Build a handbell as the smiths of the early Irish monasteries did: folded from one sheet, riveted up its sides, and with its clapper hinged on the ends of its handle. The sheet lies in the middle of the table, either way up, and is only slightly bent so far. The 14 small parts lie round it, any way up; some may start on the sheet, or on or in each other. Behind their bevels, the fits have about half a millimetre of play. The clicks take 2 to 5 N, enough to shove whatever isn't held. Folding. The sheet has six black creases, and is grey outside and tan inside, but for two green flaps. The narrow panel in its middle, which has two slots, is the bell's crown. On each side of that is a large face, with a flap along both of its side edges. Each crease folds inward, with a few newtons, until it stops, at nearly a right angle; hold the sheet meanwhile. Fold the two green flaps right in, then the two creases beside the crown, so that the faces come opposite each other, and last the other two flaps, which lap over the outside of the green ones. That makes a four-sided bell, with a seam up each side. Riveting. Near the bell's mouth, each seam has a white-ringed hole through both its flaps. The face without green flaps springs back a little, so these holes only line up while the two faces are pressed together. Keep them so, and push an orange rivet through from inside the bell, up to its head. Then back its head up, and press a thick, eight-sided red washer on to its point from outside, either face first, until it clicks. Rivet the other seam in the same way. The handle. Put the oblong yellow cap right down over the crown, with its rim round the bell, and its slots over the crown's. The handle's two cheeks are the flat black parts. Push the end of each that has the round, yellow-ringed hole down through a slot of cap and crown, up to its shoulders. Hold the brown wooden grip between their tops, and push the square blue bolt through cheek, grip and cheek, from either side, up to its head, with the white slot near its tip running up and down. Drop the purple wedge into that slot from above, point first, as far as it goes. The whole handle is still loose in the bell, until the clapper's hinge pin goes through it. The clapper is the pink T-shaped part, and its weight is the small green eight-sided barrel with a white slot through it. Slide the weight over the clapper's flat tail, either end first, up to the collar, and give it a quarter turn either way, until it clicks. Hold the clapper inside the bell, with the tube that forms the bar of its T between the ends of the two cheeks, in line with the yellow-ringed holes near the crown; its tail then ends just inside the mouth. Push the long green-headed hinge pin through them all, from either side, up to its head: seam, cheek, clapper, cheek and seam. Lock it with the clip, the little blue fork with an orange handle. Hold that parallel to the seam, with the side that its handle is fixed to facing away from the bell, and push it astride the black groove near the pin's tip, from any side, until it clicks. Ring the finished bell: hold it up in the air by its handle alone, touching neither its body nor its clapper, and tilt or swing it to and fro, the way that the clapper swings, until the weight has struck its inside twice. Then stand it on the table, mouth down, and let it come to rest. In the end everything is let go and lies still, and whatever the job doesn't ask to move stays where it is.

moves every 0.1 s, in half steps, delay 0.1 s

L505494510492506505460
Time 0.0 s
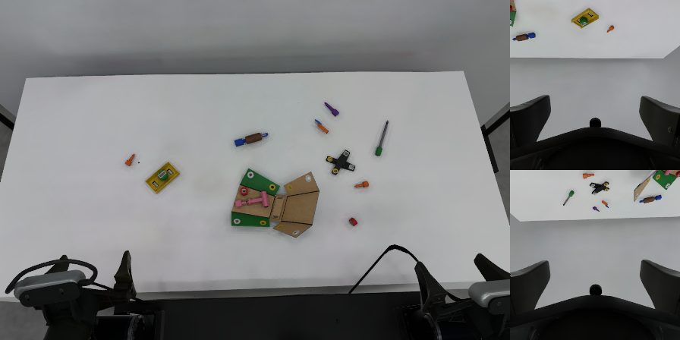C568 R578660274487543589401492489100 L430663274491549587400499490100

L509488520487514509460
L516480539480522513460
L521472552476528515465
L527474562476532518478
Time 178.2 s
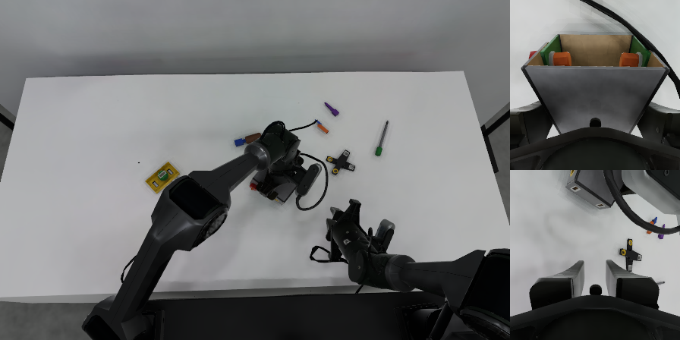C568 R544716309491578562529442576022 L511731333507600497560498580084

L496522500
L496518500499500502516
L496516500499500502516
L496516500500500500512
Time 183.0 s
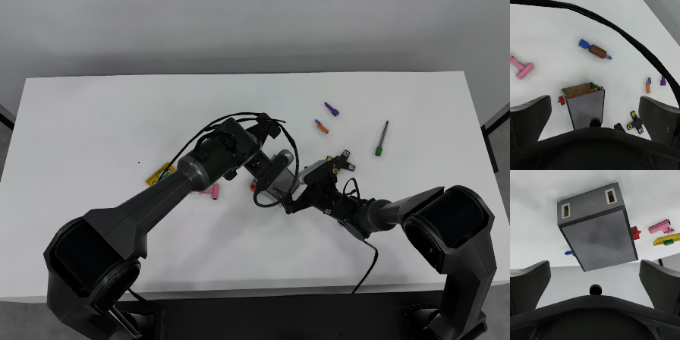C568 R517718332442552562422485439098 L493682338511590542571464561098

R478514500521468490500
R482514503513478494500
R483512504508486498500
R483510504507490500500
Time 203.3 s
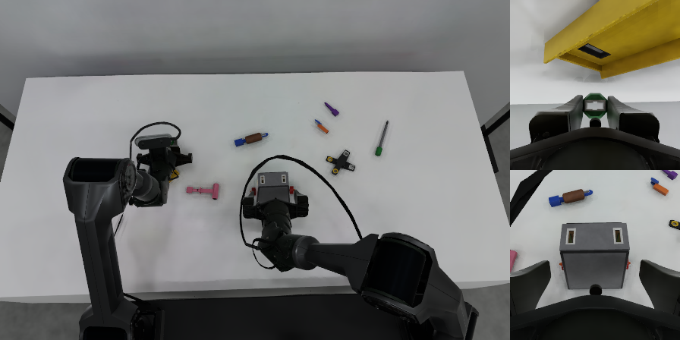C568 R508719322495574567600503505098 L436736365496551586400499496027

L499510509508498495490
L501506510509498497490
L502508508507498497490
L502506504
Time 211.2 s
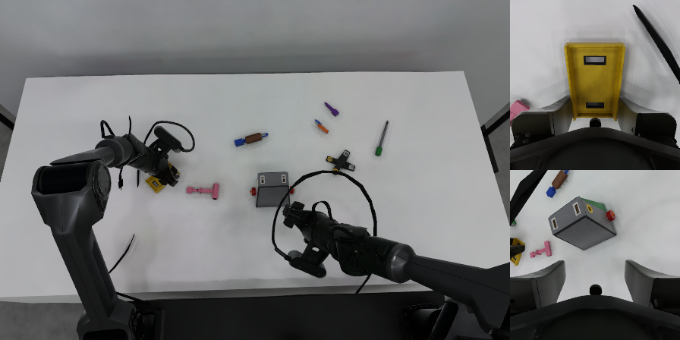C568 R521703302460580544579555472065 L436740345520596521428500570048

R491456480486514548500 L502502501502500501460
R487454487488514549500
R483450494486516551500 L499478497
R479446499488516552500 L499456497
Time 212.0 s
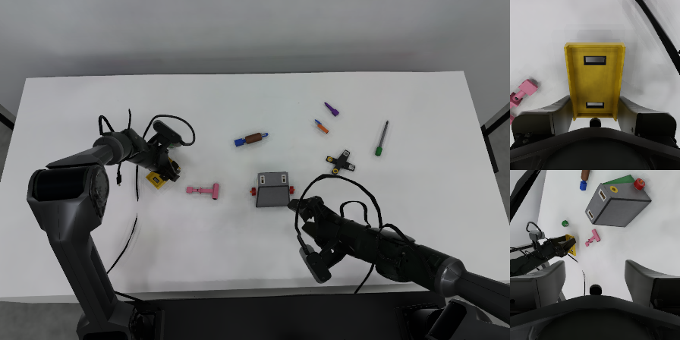C568 R518689301434560545541579454065 L438733345521595522425501566048

R482426536498518551500 L572444492487466468490
R484422540500518552500 L576446492487464465490
R490416546503518552500 L578446490484466466490
R493412548503520552500 L579446489484466466490
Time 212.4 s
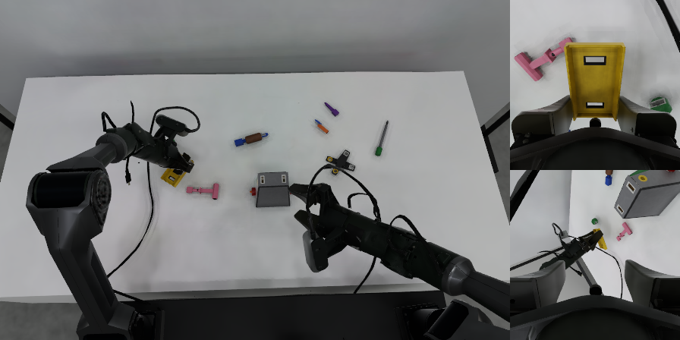C568 R515678306426543552516586451065 L450726345531592522415517551048

R498410551504520553500 L580444487482468465490
R500406555507520552500 L580440487483468463490
R493418559507518545500 L579440484480470461490
R482434562508514536500 L579438484480470461490
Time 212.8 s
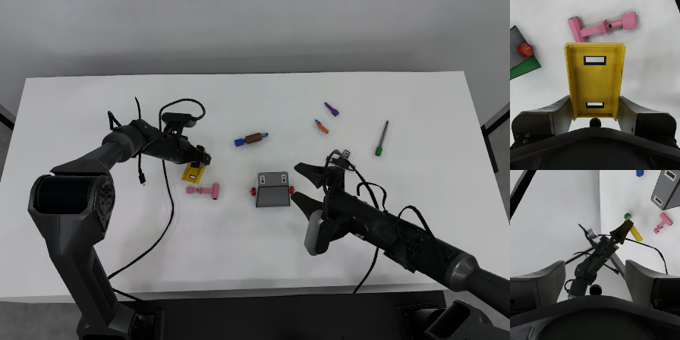C568 R515667313424525560489587451065 L463718345543587522412535532048

R482458546506508523500 L577436483477472462490
R491474530506504513500 L578432481477474462490
R496482517505502508500 L553450484484484473490
R497482512505502508500 L553446484483484470490
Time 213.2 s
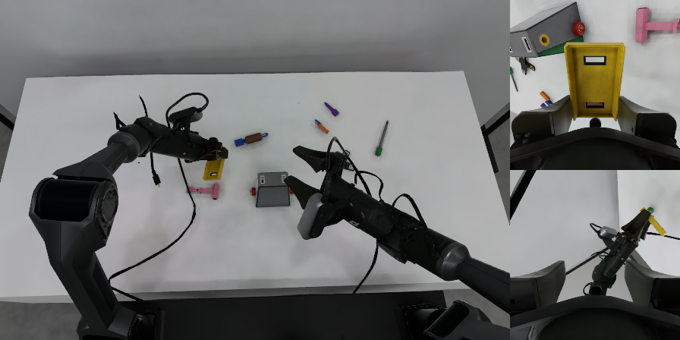C568 R513663318425517564479586453065 L475710344555580522417554512048

R498482511505502508500 L557442482480482468490
R498484511503502507500 L547450483484488473490
R497486508504500505500 L551444483482488472490
R498492506 L557436482482486469490
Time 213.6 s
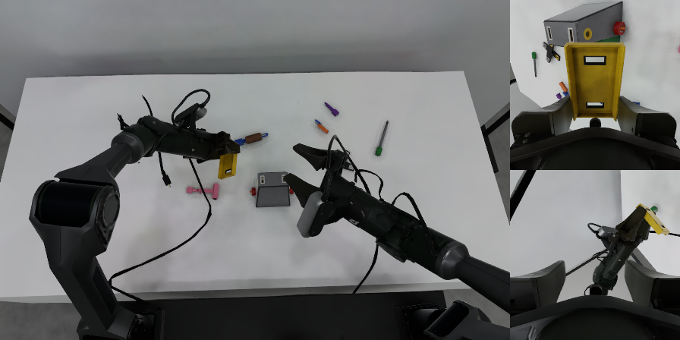C568 R513661319425514564477586454065 L483704343563574522424565499048

R498496503 L544446483486490474490
L548438481483490470490
L555432478478488467490
L543444480482492472490
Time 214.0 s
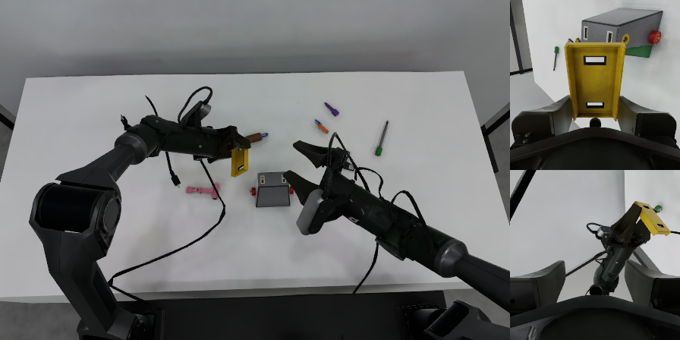C568 R513660320425513565476586455065 L492696342572566522436575485048

L547436478482492469490
L550428478481490466490
L539438480484494473490
L543432478482494469490
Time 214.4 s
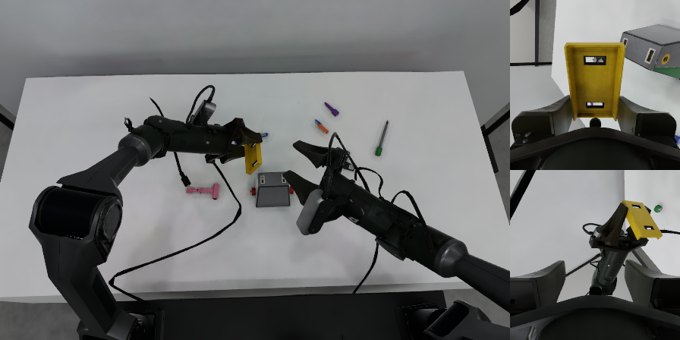C568 R513660320425513565476586455065 L498689341578558521447581474048

L544428476480494468490
L537436479482496472490
L533436478484498473490
L530440479486500474490
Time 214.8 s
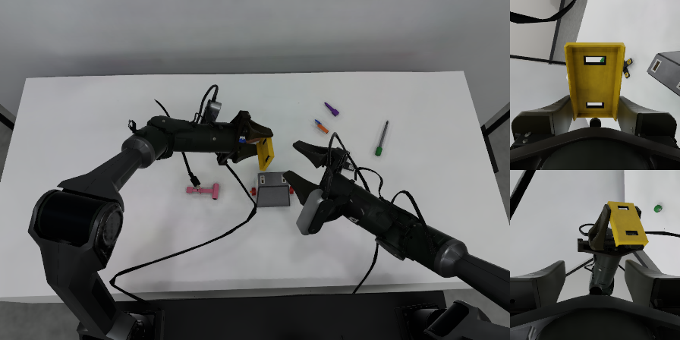C568 R513660320425513565476586455065 L504681339584550521460584463048

L527442480486500477490
L525446480490500479490
L518454483492502483490
L514458483495502485490
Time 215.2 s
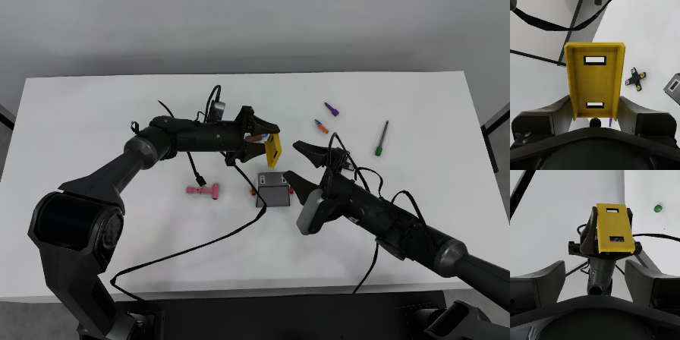C568 R513660320425513565476586455065 L508675338588543520470584455048

L511462483495502485490
L512460484495504485490
L512460484495504485490
L514460483494504487490
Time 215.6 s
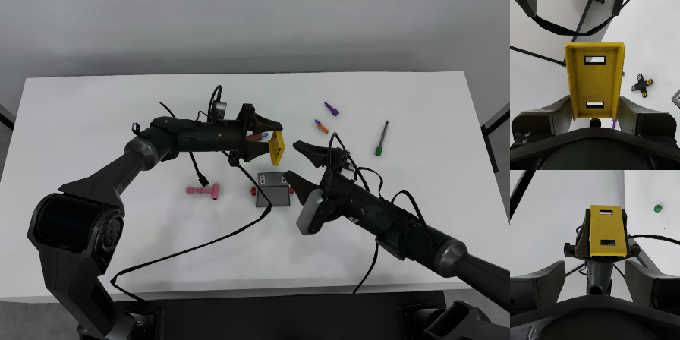C568 R513660320425513565476586455065 L510673337590539520474584452048

L512462484496504488490
L507466485498504489490
L506470487501504491490
L503472488503504492490
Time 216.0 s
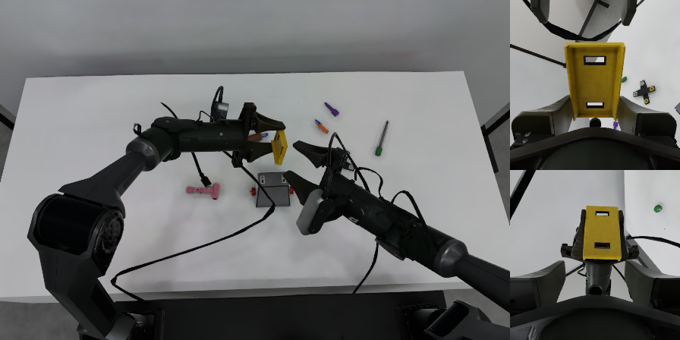C568 R513660320425513565476586455065 L511671337591538520477583449048

L503474488503506492490
L501476487502506494490
L502480489503504495490
L499488494
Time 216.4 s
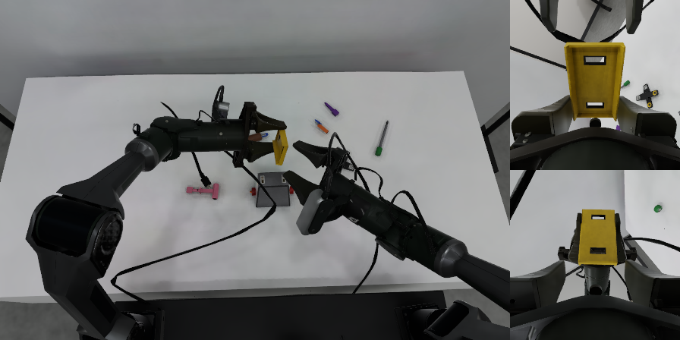C568 R513660320425513565476586455065 L511669336592535519478584450048

L498496499
hold
hold
hold
